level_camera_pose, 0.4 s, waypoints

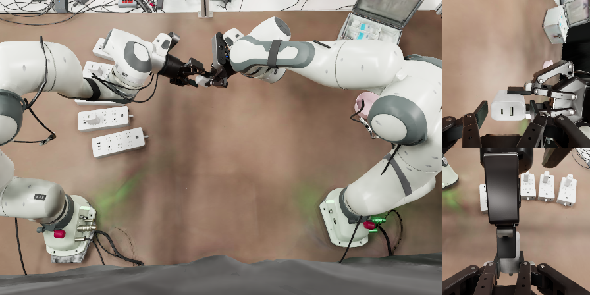R -33 964 610, -63 77 -3, -4 1 100, 28. L -58 958 607, 77 63 3, 63 -78 4, 68. Camera 1210, 1 94 34, 100 -1 0
R492741403437577497496501600028 L485739402577563503563422504068

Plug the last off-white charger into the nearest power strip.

R492741403437578497496501600000 L486740402577563503563422503068
